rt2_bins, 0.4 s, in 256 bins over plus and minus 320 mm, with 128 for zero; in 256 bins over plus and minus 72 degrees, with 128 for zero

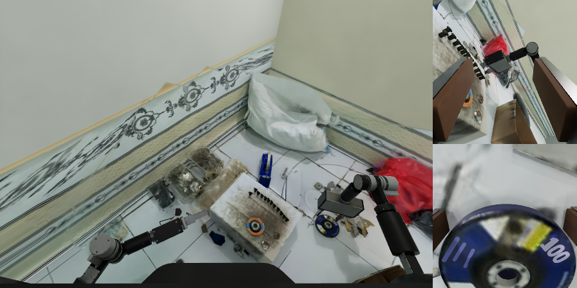R 513 -500 19, 0 0 -100, -31 -95 0, 74. L 429 51 248, 43 -90 -1, -38 -19 90, 38. Base. Camera 134 -1 941, 67 1 -75, 0 -100 -1

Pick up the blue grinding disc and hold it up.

0 122 126 128 128 127 107 2 128 128 128 128 128 128 122 128 128 128
